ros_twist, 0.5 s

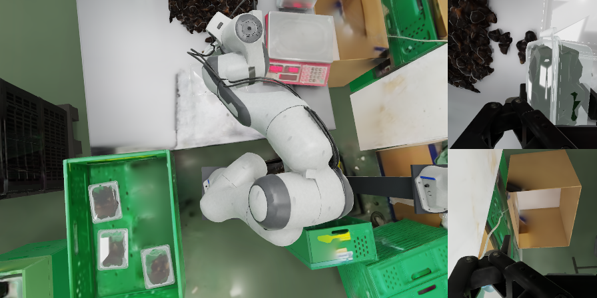R 346 -446 395, 46 0 -89, 1 100 1, 88. L 500 529 266, 32 9 -94, -93 -14 -33, 59. Camera 37 617 1165, 10 -9 -99, -1 -100 9

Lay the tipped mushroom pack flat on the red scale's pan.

right_twist: {linear: {x: 0.000, y: 0.000, z: 0.000}, angular: {x: 0.00, y: 0.00, z: 0.00}}
right_gripper: {position: 0.088}
left_twist: {linear: {x: 0.073, y: -0.269, z: -0.021}, angular: {x: 0.04, y: -0.25, z: -0.07}}
left_gripper: {position: 0.021}
